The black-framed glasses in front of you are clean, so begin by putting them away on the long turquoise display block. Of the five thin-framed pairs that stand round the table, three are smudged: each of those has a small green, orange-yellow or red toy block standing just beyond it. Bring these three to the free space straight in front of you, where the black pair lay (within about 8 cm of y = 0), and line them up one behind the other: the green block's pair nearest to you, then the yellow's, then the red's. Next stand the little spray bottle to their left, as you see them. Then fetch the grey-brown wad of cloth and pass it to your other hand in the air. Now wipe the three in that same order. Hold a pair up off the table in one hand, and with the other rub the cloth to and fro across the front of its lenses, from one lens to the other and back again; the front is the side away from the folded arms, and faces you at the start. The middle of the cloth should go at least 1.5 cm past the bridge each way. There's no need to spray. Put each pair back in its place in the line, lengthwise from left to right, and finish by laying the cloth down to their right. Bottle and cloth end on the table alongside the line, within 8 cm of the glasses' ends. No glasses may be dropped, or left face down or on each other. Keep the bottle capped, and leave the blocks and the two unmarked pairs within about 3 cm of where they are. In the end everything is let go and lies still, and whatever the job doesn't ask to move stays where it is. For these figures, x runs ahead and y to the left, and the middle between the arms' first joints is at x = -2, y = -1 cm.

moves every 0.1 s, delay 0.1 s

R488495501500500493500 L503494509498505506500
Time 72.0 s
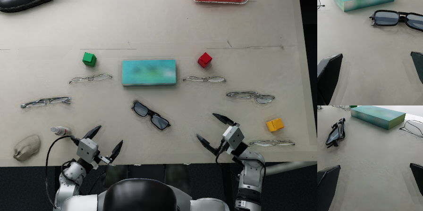C579 R545703274427527563566504575082e559682204 L467705272556537574582487444082e439679195

R475491501500500485500 L507487518497509512500
R465487501500500480491 L508483524495512516491
R464486502500500479491 L506485523494511517491
R464488501500500479491 L501490522493510517491
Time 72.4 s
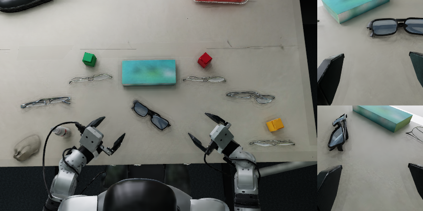C579 R537699275433539563567494574076e560680202 L471700279560546566575496434076e433681206

R464490500499500479495 L498493522492510517495
R464493500499501479494 L492497524492510517493
R465497499498501478500 L489501525491510518495
R466502496498501478493 L484505526492509518493
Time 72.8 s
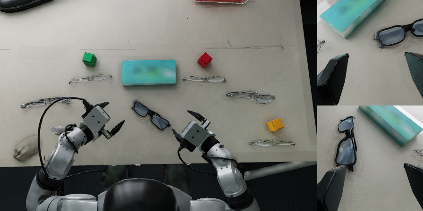C579 R522692278448554566563473573066e562679215 L472695289558563552562508422065e426677230

R465509491494501478495 L482506528493509517495
R466518484489502479493 L480507530494509517493
R464519482490500478495e443518570 L479504533495510517495
R484515487494496480500e471495543 L478503533496510518493
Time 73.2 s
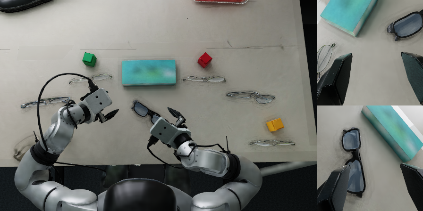C579 R508690279460563567559462571058e561677239 L470696297553576539548511413058e424669243

R500514491494499488500 L476503534496510518495
R503509495496501497500 L477503532497509517493
R501502500 L478502529498507515495
Re506488506 L482500524498506513500
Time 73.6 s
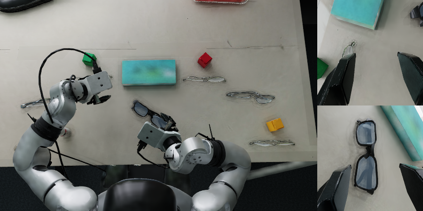C579 R505694276467572562552459575057e556676249 L465699308541588525530513405048e428661255

R501499502e508485507 L486497518500502508500
R500499502 L488495516501501507495
R498500499 L490492516502502506495
L491490518503502506500
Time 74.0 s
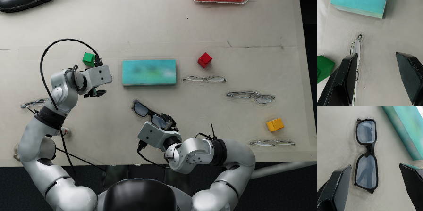C579 R505694276468572561552459575057e557673250 L463700312534592520523513403043e432659259

R500498501e505488505 L491491516503501505500
R500498501e505487506 L491491515502501505500
L492490516502502504500
L492490516502502504500
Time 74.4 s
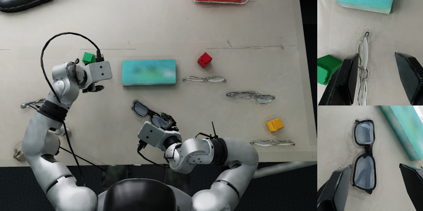C579 R505693277468572562552458575057e558671251 L461700314531594518518513403043e434658262

L493491513503500503500
L494490510504499502500
L496490508504498501500
L497489508504498501500
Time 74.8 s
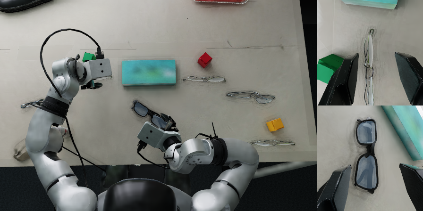C579 R505694276468572562552459575057e558671251 L460701316528594517516512402043e436657263

L497489508504498501500
L497489508504499500500
L497491507503499500500
L498493506
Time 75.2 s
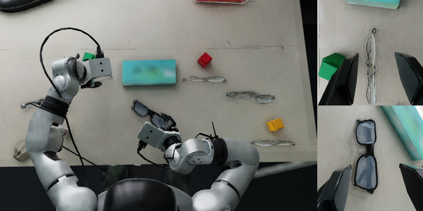C579 R505693276468572562552459575057e558671251 L460699317528594519516515402043e436656264

L498496503
hold
hold
hold
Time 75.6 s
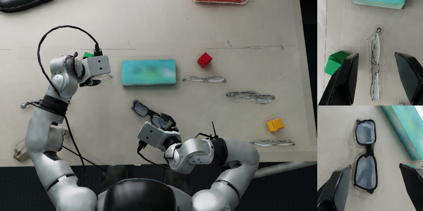C579 R505693276468572562552459575057e558672250 L459698318527594520517516403043e436656264

hold
R500512503
R499523506
R501528508
R502525508
R501520505
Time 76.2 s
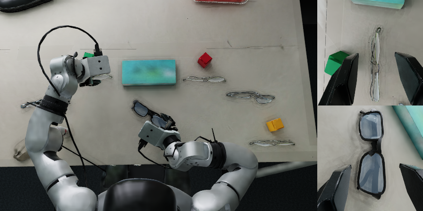C579 R505701278468572561552460575057e559675247 L459698318527594520517516403043e436656264

R501516504
R500510502501501500488
R501507500500501500488
R500504499500500500478
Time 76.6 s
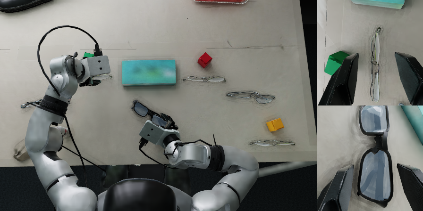C579 R506706279469571562552458574048e559676245 L459698318527594520517516403043e436656264

R499503499499500500483
R500502499499500500487
R500502498499500500488
R500502498499500500488
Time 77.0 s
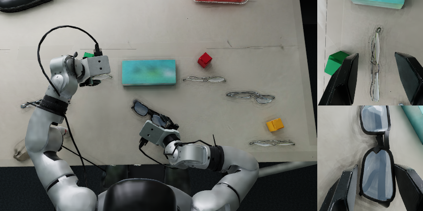C579 R506706279468571563553458574041e559676246 L459698318527594520517516403043e436656264

R499487496
R498472495
R495459494
R495456494
R497473493e498480518
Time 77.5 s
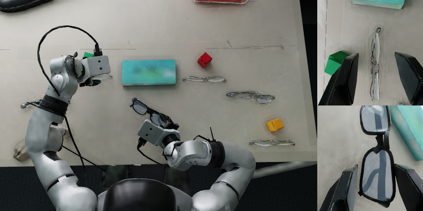C579 R504694279469570564553457573041e557674249 L459698318527594520517516403043e436656264

R499490494e502487509
R501501496
R499501497
hold
